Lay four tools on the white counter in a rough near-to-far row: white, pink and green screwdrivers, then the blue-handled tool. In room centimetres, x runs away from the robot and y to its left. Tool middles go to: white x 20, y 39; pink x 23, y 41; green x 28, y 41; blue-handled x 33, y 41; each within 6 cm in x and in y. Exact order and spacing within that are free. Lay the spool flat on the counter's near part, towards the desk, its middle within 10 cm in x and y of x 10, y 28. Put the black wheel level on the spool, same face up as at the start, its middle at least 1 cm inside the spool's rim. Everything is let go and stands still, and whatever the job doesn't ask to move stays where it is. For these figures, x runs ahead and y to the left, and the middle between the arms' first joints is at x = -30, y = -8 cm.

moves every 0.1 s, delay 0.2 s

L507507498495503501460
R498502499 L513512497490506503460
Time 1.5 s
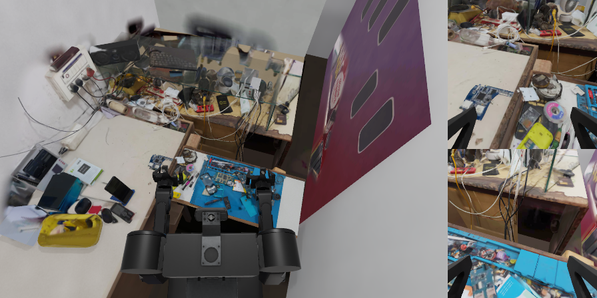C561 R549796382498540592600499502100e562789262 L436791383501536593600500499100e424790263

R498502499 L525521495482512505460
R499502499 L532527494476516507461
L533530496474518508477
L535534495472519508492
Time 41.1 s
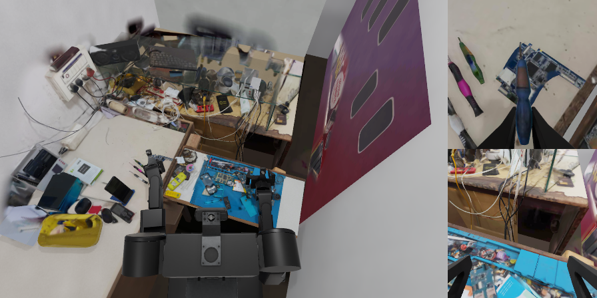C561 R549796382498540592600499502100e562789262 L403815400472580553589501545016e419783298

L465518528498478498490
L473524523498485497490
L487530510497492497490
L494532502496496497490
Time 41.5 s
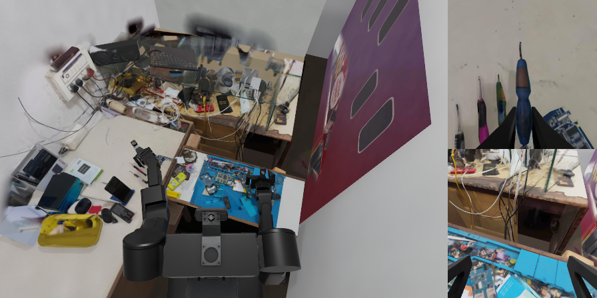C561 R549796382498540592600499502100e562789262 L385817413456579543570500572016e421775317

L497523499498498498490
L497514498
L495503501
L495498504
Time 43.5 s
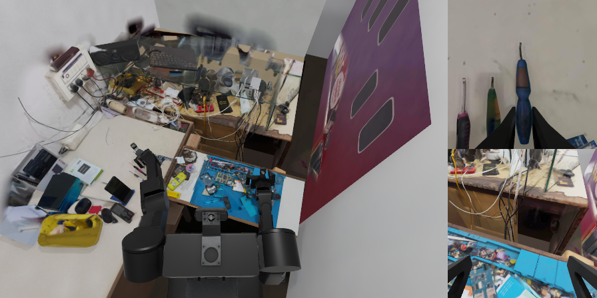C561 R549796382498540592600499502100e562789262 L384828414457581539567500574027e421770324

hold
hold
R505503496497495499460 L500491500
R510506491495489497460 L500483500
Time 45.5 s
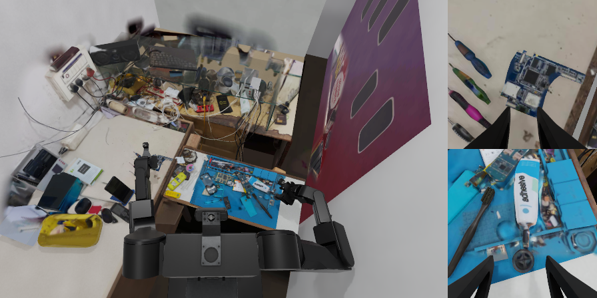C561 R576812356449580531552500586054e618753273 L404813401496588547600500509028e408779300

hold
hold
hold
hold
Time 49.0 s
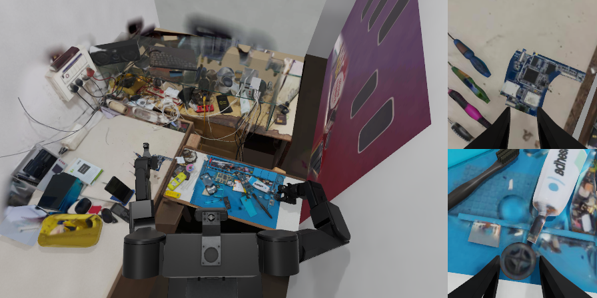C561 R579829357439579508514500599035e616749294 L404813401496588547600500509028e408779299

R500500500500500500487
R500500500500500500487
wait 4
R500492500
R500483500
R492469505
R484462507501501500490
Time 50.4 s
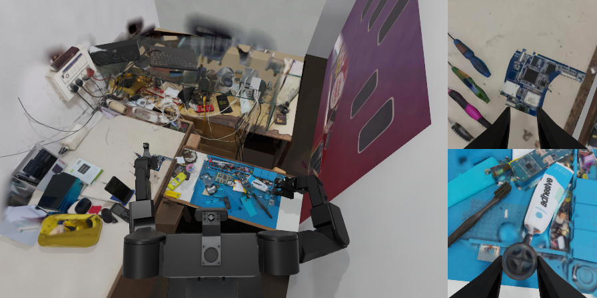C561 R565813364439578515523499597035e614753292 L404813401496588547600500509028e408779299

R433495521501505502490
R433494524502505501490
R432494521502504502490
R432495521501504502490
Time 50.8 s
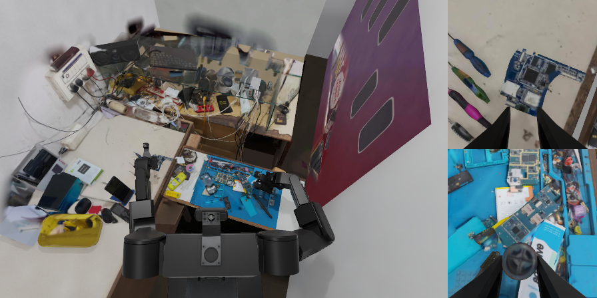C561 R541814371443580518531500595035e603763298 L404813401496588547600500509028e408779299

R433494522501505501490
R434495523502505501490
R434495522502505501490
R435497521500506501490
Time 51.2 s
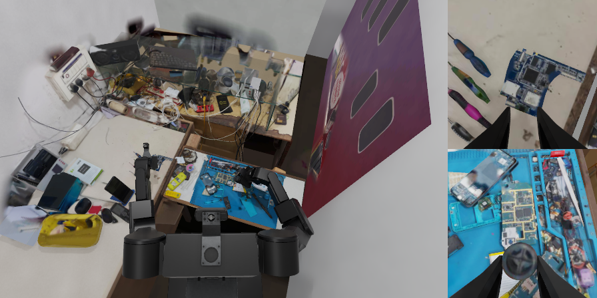C561 R515814379444579525540500592035e586772305 L404813401496588547600500509028e408779299

R436499521500506501490
R437500522500506500490
R437501521499506500490
R437502522499506500490
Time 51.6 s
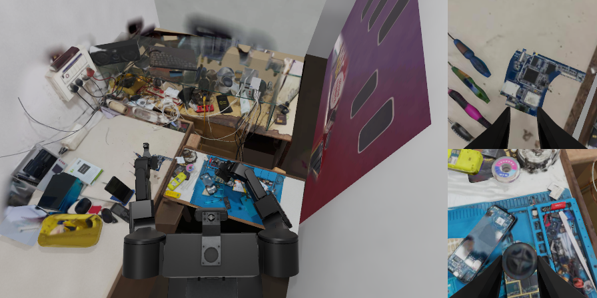C561 R490813388446578532550499587035e565777314 L404813401496588547600500509028e408779299

R443505519499505500490
R449508517499505499490
R463514514499504498490
R470518510498503499490
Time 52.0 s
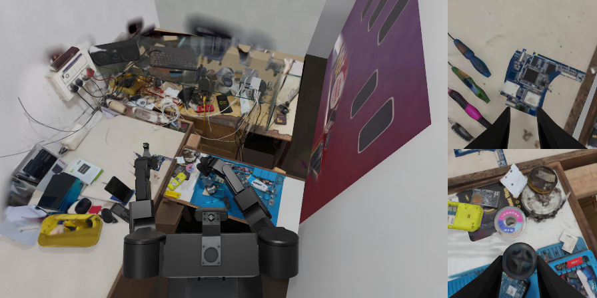C561 R466813397449577537558499582035e545775322 L404813401496588547600500509028e408779299

R488522506498503498490
R499522501498502498490
R505515500e504495506
R503507500e505495506
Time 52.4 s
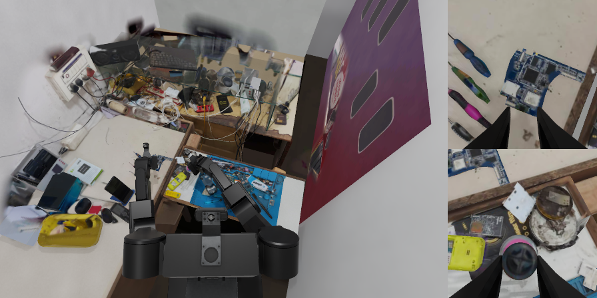C561 R457819399449578538561501579035e536772326 L404813401496588547600500509028e408779299

R504501502501499497490
R509500506
R508500506
R508500506
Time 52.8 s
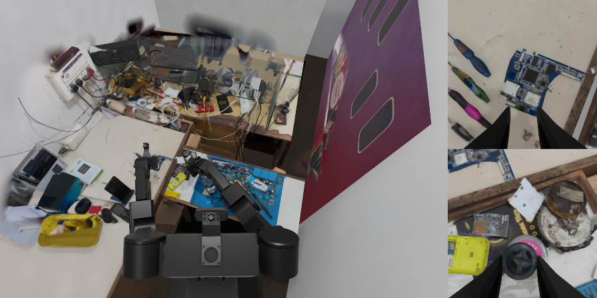C561 R455820397449578537561502580035e535771327 L404813401496588547600500509028e408779299

R508501505
R506502503
R503502501
hold
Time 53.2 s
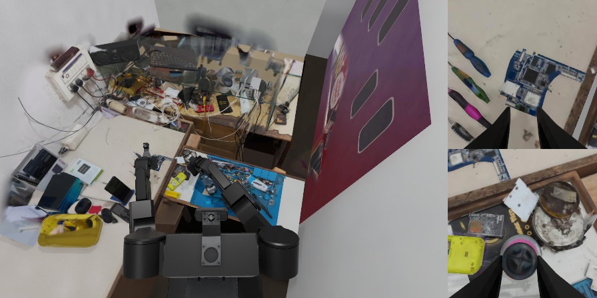C561 R457820399450578537561501579035e536771327 L404813401496588547600500509028e408779299

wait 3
R500505501
R498511501
R498513499
R496511497
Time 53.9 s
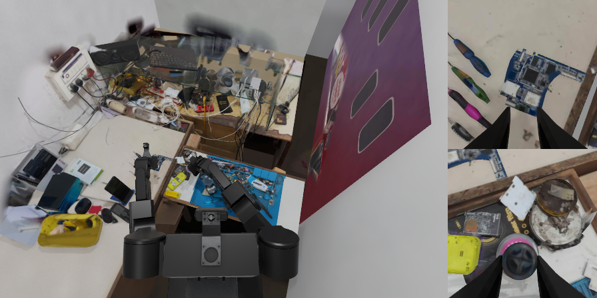C561 R458822400451578538562500579035e536771328 L404813401496588547600500509028e408779299

R495508497
R495506497e500495506
R493502497e500495506
R494499497
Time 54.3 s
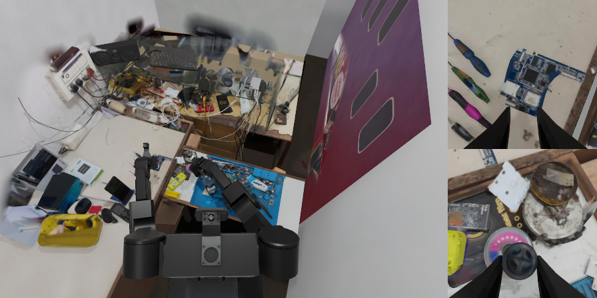C561 R458826400451579538563501578035e536770329 L404813401496588547600500509028e408779299

R498500499
R498500499
R498500499
R498500499
R498500499
R498500499
R498500499
R498500499
R498500499
hold
R499499499500500500514
R500499500500500500513
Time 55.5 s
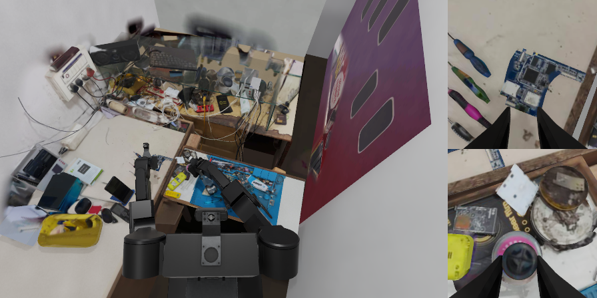C561 R457826399451579537561501579035e536769330 L404813401496588547600500509028e408779299

R499499500501499501510
hold
hold
hold
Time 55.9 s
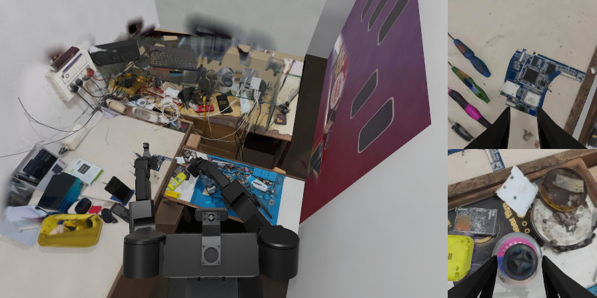C561 R457826400450578538561500579046e536769330 L404813401496588547600500509028e408779299

hold
R500492499 L500501500499500500540
R501484499 L500500500500500500540
R512473497501503501500 L500500501500500500532
R527469493501506502500 L500500500500500500512
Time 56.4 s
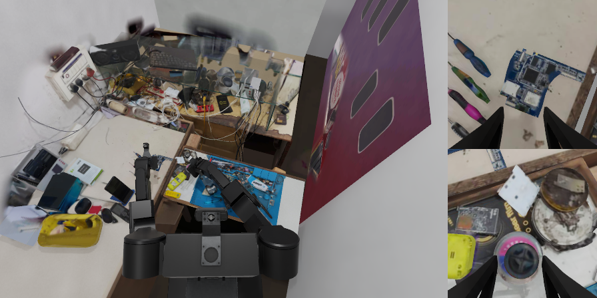C561 R456823399451579537560499580046e538770328 L404813401496588547600500509061e408779299

R545474485502511504500 L508501501499503500500
R556479481502515504500e548525461 L515501500499505500500
R560482477503515504500e547522457 L529500501499509500500
R561483477504514503500 L541500502498512500500
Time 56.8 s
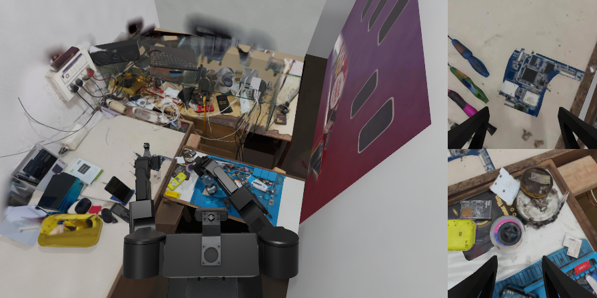C561 R472814395457579544572500570046e549776319 L405814401497589546600500506073e408779300

R560485477503515503500 L559501502498516499500
R561487477503515502500 L568500503498519499500
R558488480503514502500 L569498504498520499500
R554489481503513502500 L567497505498519499500
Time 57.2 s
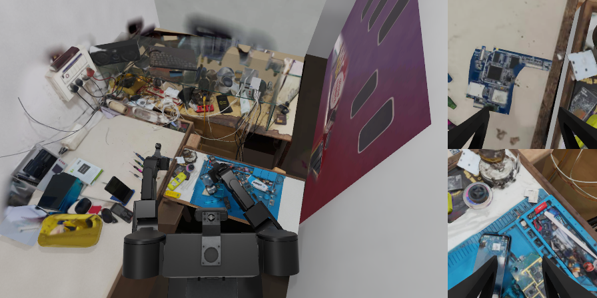C561 R496810386466576555585500553046e564782303 L424816399505591541599501485073e411779302

R544491485502511501500 L560495508499517499500
R537493487501509501500 L555497507499516499500
R527495491501507501500 L544503504498512499500
R523497493501505500500 L536505503498510499500
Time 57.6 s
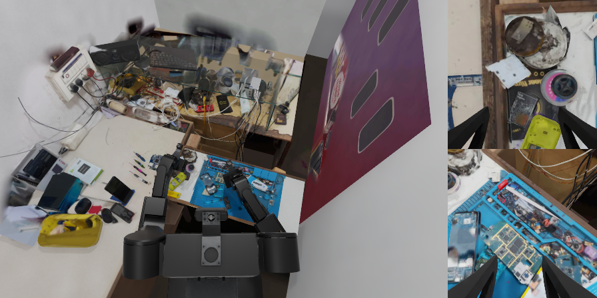C561 R512807380473574561592500540046e573784291 L447816400514592537592501461073e417780306

R513499495 L524507503499508499500
R508499498 L514508504499505499500
R506500499 L506505503
R506501499 L504500503e498496506
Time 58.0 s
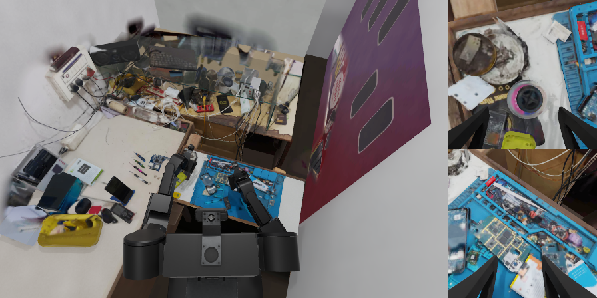C561 R517806379475574563593500537046e575784287 L456819400518593532587500451073e420779310

R506501499 L505496504e498497505
R506501499 L503495505
R504501499 L498495506
R502500499 L498495506
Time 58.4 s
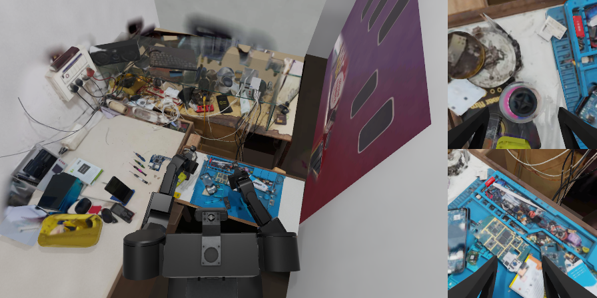C561 R518806379476574563593500536046e576784287 L457821399519593531586500450073e420778311

L498497504
L498499501
L498501500
L498500500
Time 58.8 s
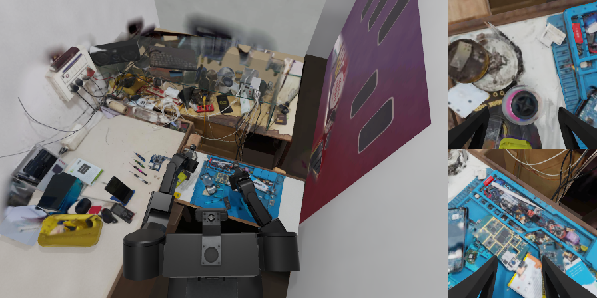C561 R518806378476574563593500536046e576784287 L458819401519593532587499450073e420778311

L498500500
hold
hold
hold
hold
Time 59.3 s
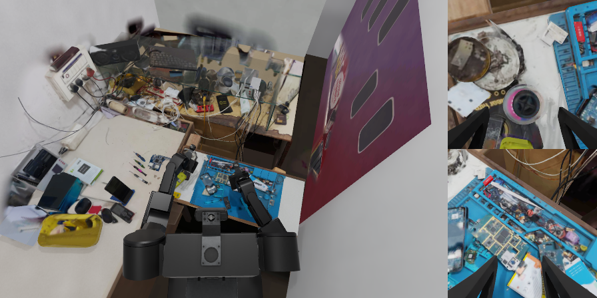C561 R518806378476574563593500536046e576784287 L457819401519593532587499450073e420778311

L500506500
L499513499
L498520498
L498523497
L498521496
L499517496
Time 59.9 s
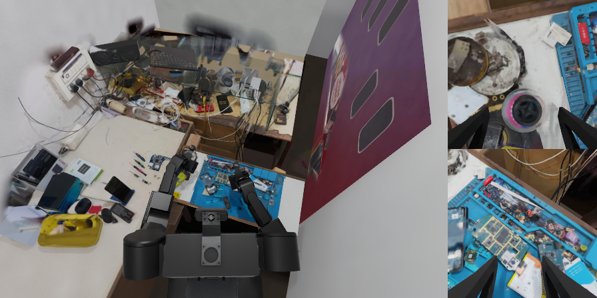C561 R518806378476574563593500536046e576784287 L457824401521592533587498451073e420778311

L500512497
L500510497
L500507498
L501505498
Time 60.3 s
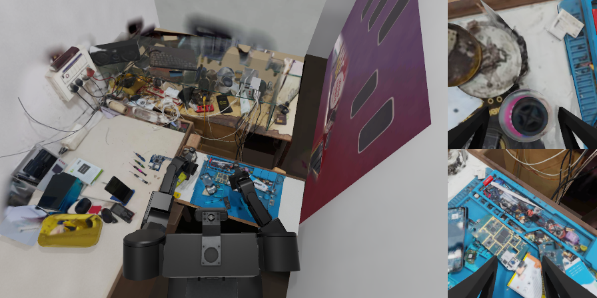C561 R518806378476574563593500536046e576784287 L457828401520592532587498451073e420778312

L501503499
L501502499
L501502499
L501502499
L502501499
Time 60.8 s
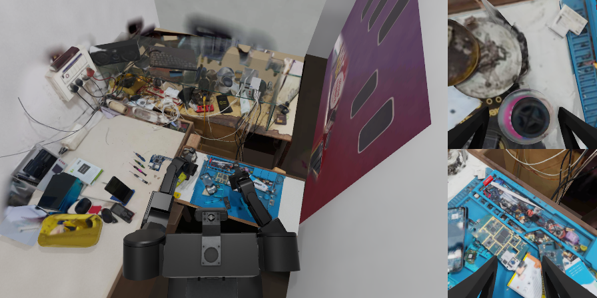C561 R518806378476574563593500536046e576784287 L456829401520593532587499451073e420778312

L502501499
L502501499
L502501499
L501500499500500500495
L500500499500500500495
L501500499500500500493
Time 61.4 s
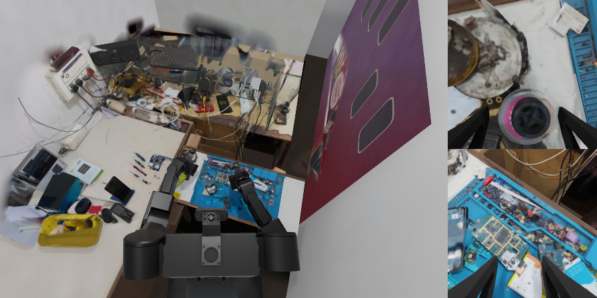C561 R518806378476574563593500536046e576784287 L456829401519593532587500450071e420778312

L501500499500500500493
L501499500500500500493
L501499500500500500493
L502499500500500500493
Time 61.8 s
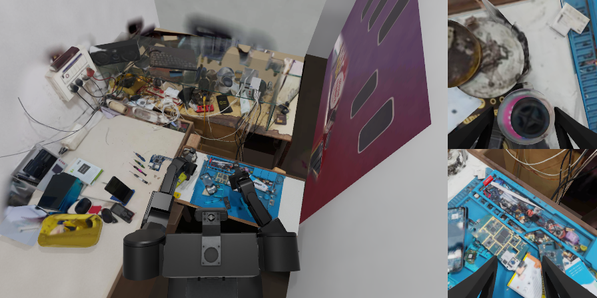C561 R518806378476574563593500536046e576784287 L456829401519593532587500450060e420778312

L501499500500500500493
L501500500500500500493
L501500500500500500495
L501491500500500500506
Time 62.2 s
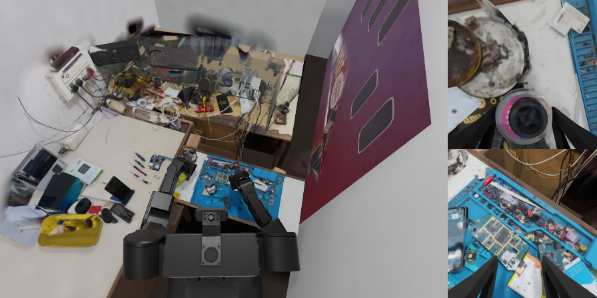C561 R518806378476574563593500536046e576784287 L456829401519593532587500451057e420778312

L501482500
L490471494502498498500
L478466487503496498500
L459475477503493499500
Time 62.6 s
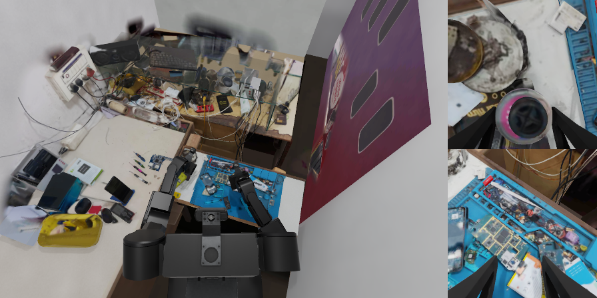C561 R518806378476574563593500536046e576784287 L457824399518594530587499450057e418778309

L445486471502491500500
L443493468501490500500
L447494468502490500500
L449494469502491500500
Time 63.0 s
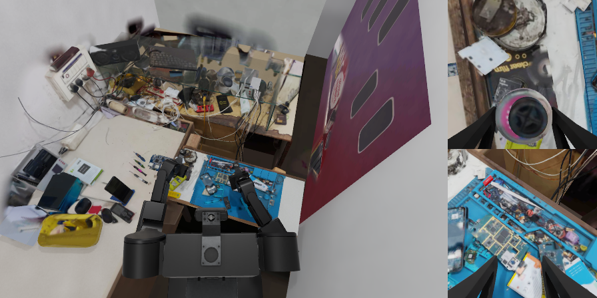C561 R518806378476574563593500536046e576784287 L440818389515593533592499460057e411781297

L448495467501491500500e466493460
L445498468501490501500e465490461
L444500467501491502500
L451505469501492501500
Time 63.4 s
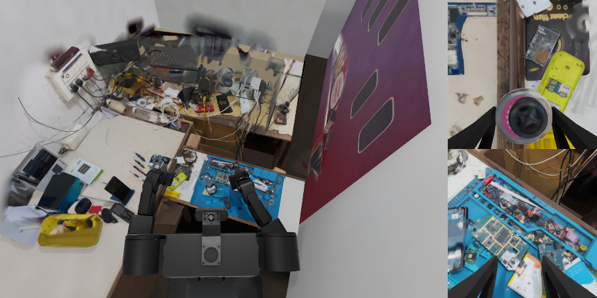C561 R518806378476574563593500536046e576784287 L422818376511593535596499472057e402781282

L456509472501492501500
L468514480500495500500
L478518487
L487517494
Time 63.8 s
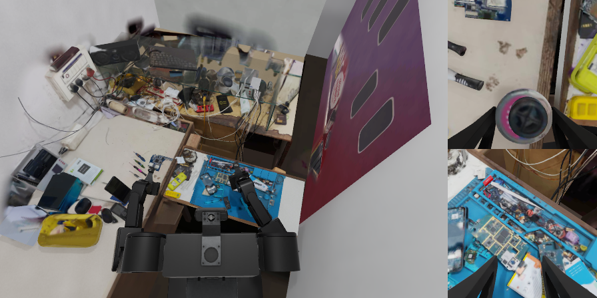C561 R518806378476574563593500536046e576784287 L407822366507593537598500481057e395778270

L489515494
L491510496
L493507497
L493504497
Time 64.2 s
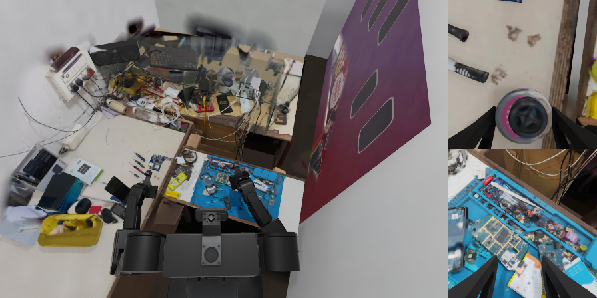C561 R518806378476574563593500536046e576784287 L405827365508592537598499482057e395778268

L493503497
L494502498
L494502497
L494501497
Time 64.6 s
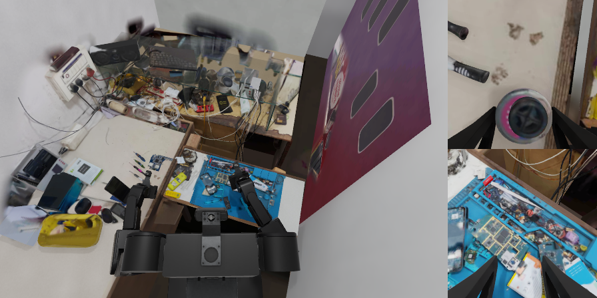C561 R518806378476574563593500536046e576784287 L405828365508592537598498482057e394778268

L494501497
L494501498
L495501499
L497500499
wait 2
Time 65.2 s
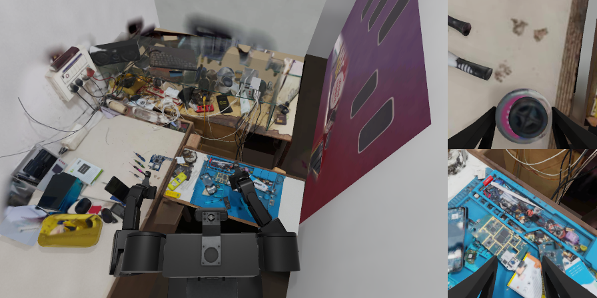C561 R518806378476574563593500536046e576784287 L404828364508593537598499482057e394777268

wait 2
L501499500500499500517
L501499500500499500517
L501500501501500500512
L501500501
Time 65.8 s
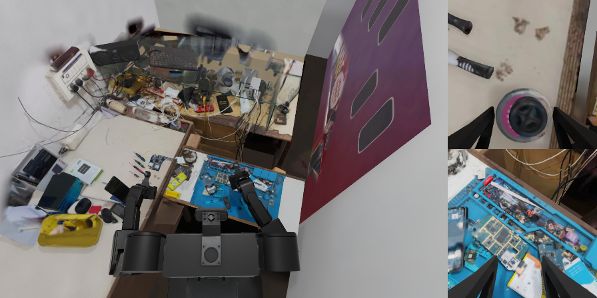C561 R518806378476574563593500536046e576784287 L404828364507593537598499483071e394777268

L501500499
hold
hold
L502499501
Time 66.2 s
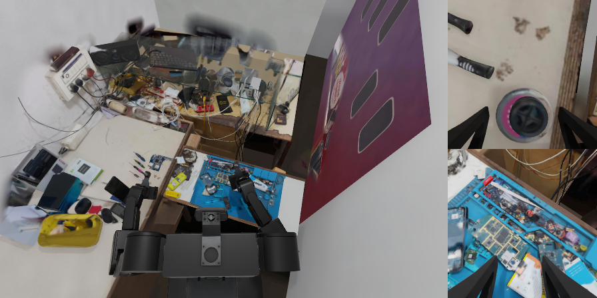C561 R518806378476574563593500536046e576784287 L404829364507593537598499483073e394777268

L502499501
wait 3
L500493500
L500486500
L502472500509496499500
L504463499517492498500
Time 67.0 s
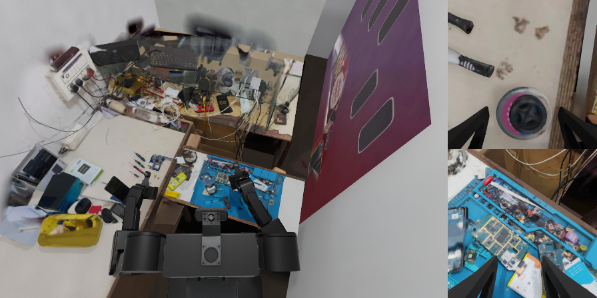C561 R518806378476574563593500536046e576784287 L404826364506593536598500482073e395778265

L508465493521491497500
L514470492522492496500
L512479491515494497500
L507484494510495498500
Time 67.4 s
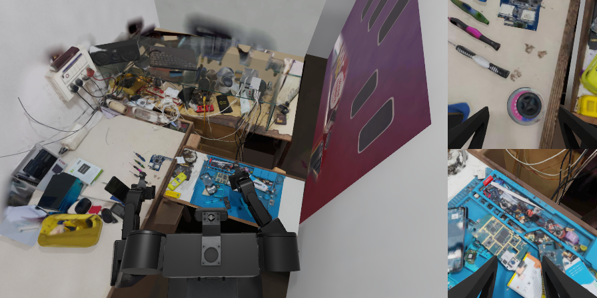C561 R518806378476574563593500536046e576784287 L404813363502579561600501496073e398779257

L504490500506497499500
L503497499
L503501500
L502501499
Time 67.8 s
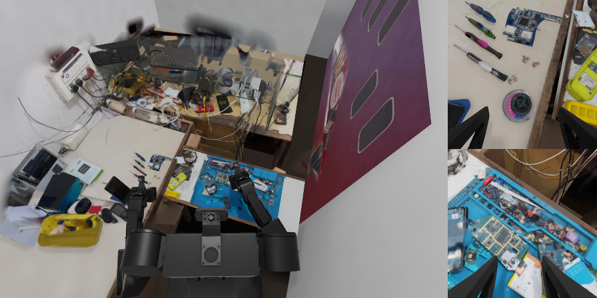C561 R518806378476574563593500536046e576784287 L406809361500574568600500500073e403780250

L502501500
L502501500
L502501500
hold
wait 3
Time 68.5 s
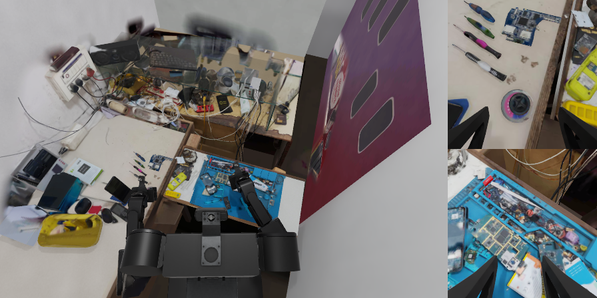C561 R518806378476574563593500536046e576784287 L406809361500574568600500500073e403781250

hold
hold
hold
hold
